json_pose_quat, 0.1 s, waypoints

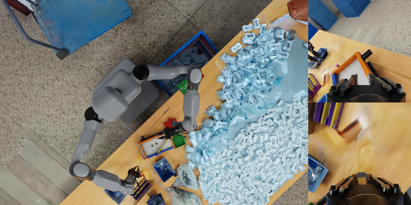R 484 -310 120, 0 24 -97, -89 -45 -11, 16. L 422 -30 138, -21 -80 -56, -61 55 -56, 23. Camera 153 167 2011, 3 -2 -100, 69 72 1
{"right": {"position": [0.484, -0.310, 0.120], "rotation": [0.105, -0.848, 0.516, 0.062], "gripper": 0.016}, "left": {"position": [0.422, -0.030, 0.138], "rotation": [0.239, 0.247, -0.849, 0.402], "gripper": 0.023}}

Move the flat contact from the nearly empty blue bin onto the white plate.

{"right": {"position": [0.471, -0.191, 0.119], "rotation": [0.021, -0.895, 0.446, 0.011], "gripper": 0.000}, "left": {"position": [0.410, 0.005, 0.131], "rotation": [0.276, 0.464, -0.703, 0.463], "gripper": 0.024}}
